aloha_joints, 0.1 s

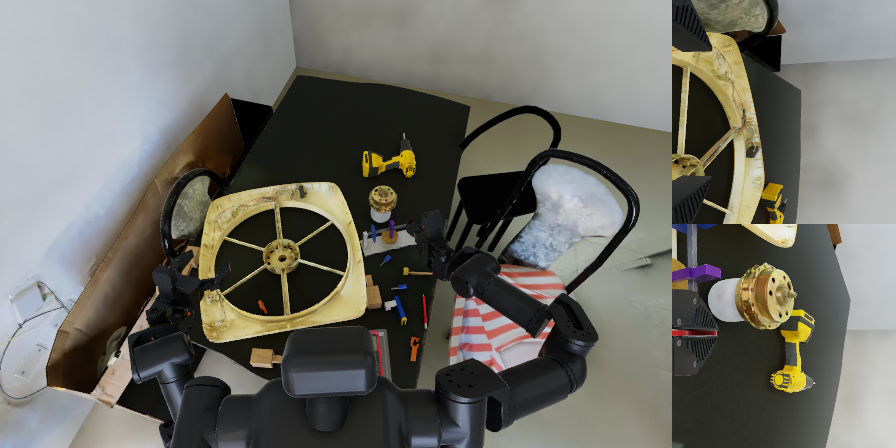R joints -54 -71 70 -109 -86 12 -27, 617 -286 131, 85 17 -49, 19 -98 0, 5. L joints 4 13 34 -143 9 63 -43, 481 329 220, 92 -28 -27, -29 -96 2, 108. Camera -105 -22 1185, 57 -1 -82, -4 -100 -2
[0.066, 0.221, 0.585, -2.504, 0.152, 1.096, -0.754, 1.00, -0.945, -1.239, 1.218, -1.904, -1.493, 0.205, -0.466, 0.04]

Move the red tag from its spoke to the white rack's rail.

[0.066, 0.221, 0.585, -2.504, 0.152, 1.096, -0.754, 1.00, -0.953, -1.221, 1.217, -1.881, -1.488, 0.211, -0.460, 0.00]
